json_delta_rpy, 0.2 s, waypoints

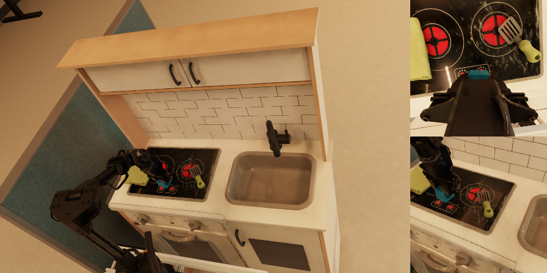R 271 62 62, 20 -4 -98, -13 -99 1, 29. Camera -180 -503 857, 55 43 -71, 29 -90 -32

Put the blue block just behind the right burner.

{"arm": {"position": {"x": 19.4, "y": -6.0, "z": 3.3}, "rotation": {"roll": 0.2, "pitch": -0.5, "yaw": -0.6}, "grip": 0.00}}
